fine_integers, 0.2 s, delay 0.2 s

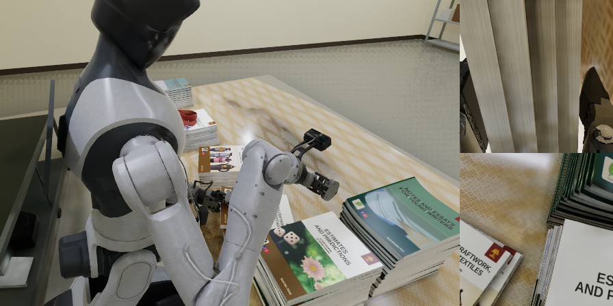R 454 -241 317, 81 11 -57, 16 -99 3, 121. L 305 7 61, 76 -62 -19, -15 11 -98, 57. Camera -58 -752 853, 35 76 -54, 91 -42 0
45447,-24086,31654,-27355,-2513,-14287,12060,30545,696,6140,-9025,18687,-15573,5695

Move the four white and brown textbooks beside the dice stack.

45447,-24086,31654,-27355,-2513,-14287,12060,30835,-273,5659,-9878,21109,-13376,10976
